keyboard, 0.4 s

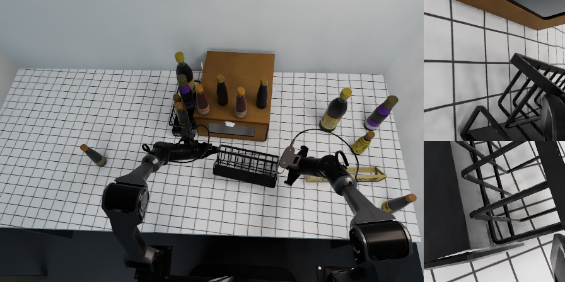R 166 935 350, -47 79 38, 49 -12 86, 0. L -78 928 413, 76 59 28, 63 -77 -12, 0. Camera 1029, -9 90 43, 100 10 0

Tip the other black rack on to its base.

R> a5 r4 s20 L> a5 r3 s21 i1
